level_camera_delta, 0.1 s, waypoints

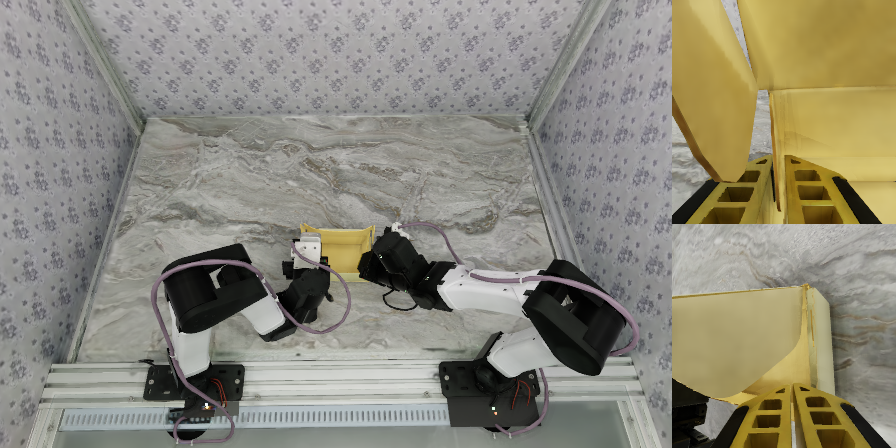R 68 887 431, -46 70 54, 81 58 -6, 0. L -61 863 475, 2 16 99, 100 1 -3, 4. Camera 942, 0 86 52, 100 0 0

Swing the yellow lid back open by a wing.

R502502499498499498500 L501498500500499499496
